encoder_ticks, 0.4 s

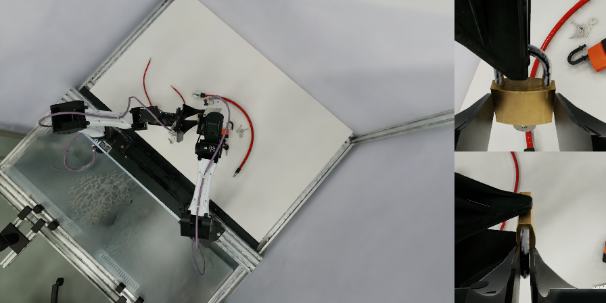R joints 32 95 80 -31 -23 5, 326 -16 205, 34 67 -66, 66 -67 -34, 6. L joints -41 88 34 46 12 44, 326 9 175, 60 -79 -14, -64 -36 -68, 48. Camera 235 -235 1277, 6 5 -100, 66 -75 0
2418,3129,2962,1696,1785,2109,6,1584,3054,2431,2572,2188,2544,48

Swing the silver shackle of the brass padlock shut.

2426,3145,2966,1703,1794,2106,0,1586,3055,2433,2580,2197,2540,5
